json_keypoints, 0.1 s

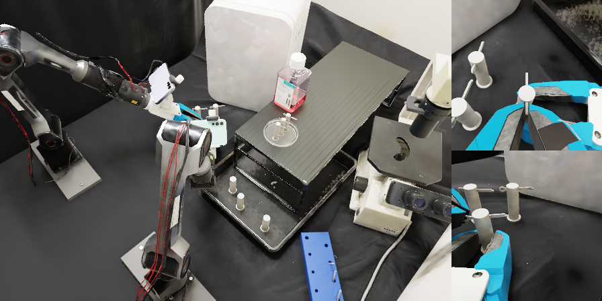R 401 37 17, 67 63 -38, 68 -73 0, 20. L 382 47 64, 63 -44 -64, -49 -86 12, 2. Camera -108 -562 904, 44 44 -79, 71 -71 0
{"right": {"points": [320.1, -39.4, 63.4, 387.3, 51.1, 17.5, 414.5, 22.1, 17.4]}, "left": {"points": [306.2, 100.7, 140.1, 376.1, 37.7, 64.8, 387.2, 57.0, 62.2]}}

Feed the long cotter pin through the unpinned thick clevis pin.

{"right": {"points": [320.2, -39.5, 63.2, 394.0, 43.9, 17.4, 407.7, 29.3, 17.4]}, "left": {"points": [309.8, 98.0, 140.1, 380.4, 37.2, 63.9, 390.3, 54.5, 61.8]}}
